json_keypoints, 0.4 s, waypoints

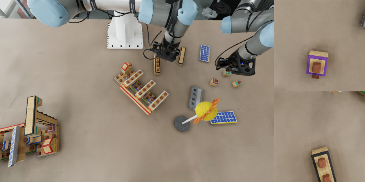R 323 206 141, -22 -3 -98, -35 -93 10, 50. L 404 555 123, -20 10 -98, -22 -97 -5, 50. Camera 800 5 697, -43 7 -90, 6 100 5
{"right": {"points": [349.3, 209.0, 257.6, 335.4, 238.5, 136.9, 311.1, 173.1, 144.1]}, "left": {"points": [427.3, 542.9, 240.3, 395.9, 520.7, 121.4, 411.5, 588.9, 125.2]}}

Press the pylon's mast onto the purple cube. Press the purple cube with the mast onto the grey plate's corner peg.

{"right": {"points": [340.5, 204.5, 227.1, 313.3, 242.1, 111.1, 306.1, 172.9, 111.2]}, "left": {"points": [435.3, 561.7, 223.0, 393.5, 540.4, 107.2, 418.6, 605.4, 107.2]}}
